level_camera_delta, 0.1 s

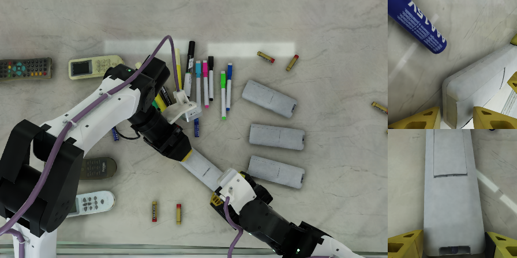R 58 833 35, -53 66 53, 70 -1 72, 45. L -38 827 110, 54 70 -47, 54 -71 -44, 24. Camera 847, -1 98 20, 100 1 0

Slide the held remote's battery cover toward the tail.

R500500500500500500490 L481523513506500509499
